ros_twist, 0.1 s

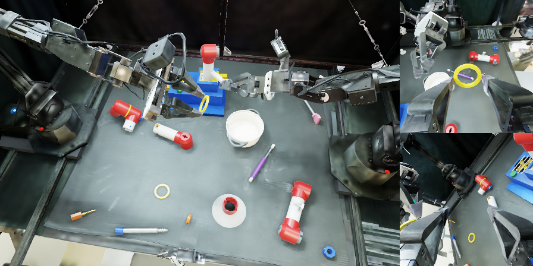R 53 -50 252, 16 96 -22, 60 -27 -75, 61. L -52 8 302, 1 -90 -43, -100 -1 -1, 44. Camera -426 -59 777, 53 9 -84, 15 -99 -2

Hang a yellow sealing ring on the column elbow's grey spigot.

right_twist: {linear: {x: -0.121, y: 0.032, z: 0.008}, angular: {x: 0.74, y: 0.69, z: 0.10}}
right_gripper: {position: 0.062}
left_twist: {linear: {x: 0.001, y: 0.003, z: -0.004}, angular: {x: 0.00, y: 0.00, z: 0.00}}
left_gripper: {position: 0.040}
